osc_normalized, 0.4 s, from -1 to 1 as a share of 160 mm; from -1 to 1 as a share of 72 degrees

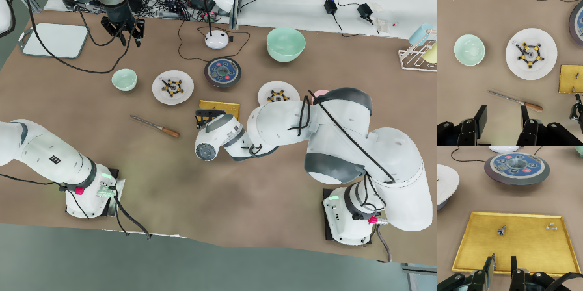R 328 54 44, 73 1 -68, 5 -100 4, 27. L 422 352 384, 0 0 -100, 2 -100 0, 46. Camera -230 -12 1044, 40 3 -92, 9 -100 1

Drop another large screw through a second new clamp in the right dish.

[-0.004, -0.001, 0.002, -0.005, -0.001, 0.006, 0.40, 0.000, 0.000, 0.000, 0.000, 0.000, 0.000, -0.03]
